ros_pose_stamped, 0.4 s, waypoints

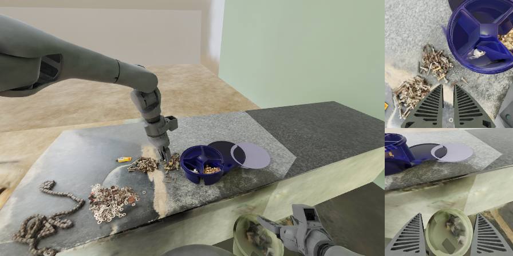R 352 -298 11, 71 1 -71, 1 -100 0, 119. L 576 152 111, 12 -8 -99, -71 -70 -3, 24. Base. Camera 39 24 637, 84 0 -55, 0 -100 0
right_pose: {position: {x: 0.3520, y: -0.2975, z: 0.0112}, orientation: {x: -0.924, y: -0.002, z: -0.382, w: 0.002}}
right_gripper: {position: 0.1189}
left_pose: {position: {x: 0.5759, y: 0.1521, z: 0.1113}, orientation: {x: 0.919, y: -0.386, z: 0.073, w: 0.012}}
left_gripper: {position: 0.0243}
base: {forward: 0.0000, left: 0.0000, turn_left: 0.000}

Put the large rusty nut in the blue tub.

right_pose: {position: {x: 0.3521, y: -0.2975, z: 0.0111}, orientation: {x: -0.924, y: -0.002, z: -0.381, w: 0.002}}
left_pose: {position: {x: 0.5253, y: 0.3580, z: 0.0638}, orientation: {x: 0.932, y: -0.362, z: 0.019, w: -0.009}}
left_gripper: {position: 0.0244}
base: {forward: -0.0001, left: 0.0001, turn_left: 0.000}
